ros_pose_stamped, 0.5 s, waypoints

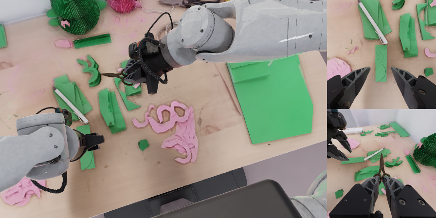R 394 21 105, 17 68 -71, 97 -25 -1, 12. L 269 192 46, 14 -1 -99, -11 -99 -1, 52. Camera 103 22 786, 26 -8 -96, -30 -95 0
right_pose: {position: {x: 0.3938, y: 0.0213, z: 0.1052}, orientation: {x: -0.732, y: -0.566, z: -0.296, w: 0.237}}
right_gripper: {position: 0.0119}
left_pose: {position: {x: 0.2685, y: 0.1921, z: 0.0465}, orientation: {x: 0.996, y: -0.054, z: 0.073, w: 0.001}}
left_gripper: {position: 0.0517}

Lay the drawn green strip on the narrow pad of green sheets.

right_pose: {position: {x: 0.4043, y: 0.0179, z: 0.1084}, orientation: {x: -0.719, y: -0.574, z: -0.307, w: 0.244}}
right_gripper: {position: 0.0000}
left_pose: {position: {x: 0.2683, y: 0.1898, z: 0.0440}, orientation: {x: 0.996, y: -0.054, z: 0.074, w: 0.002}}
left_gripper: {position: 0.0513}
